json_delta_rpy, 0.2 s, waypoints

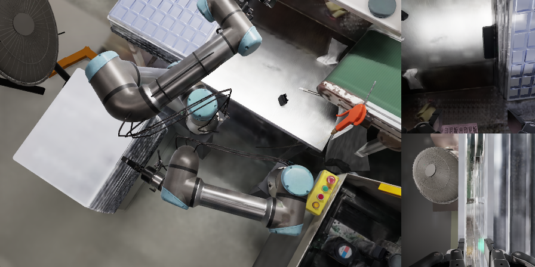R -362 408 -125, -15 99 -6, 4 -6 -100, 30. L 382 292 437, 49 1 -87, -1 100 1, 88. Camera -326 -33 1478, 18 15 -97, 64 -77 0

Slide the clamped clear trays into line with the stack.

{"right": {"position": {"x": 0.7, "y": -23.9, "z": 35.1}, "rotation": {"roll": -0.2, "pitch": 0.2, "yaw": -0.3}, "grip": 0.62}}
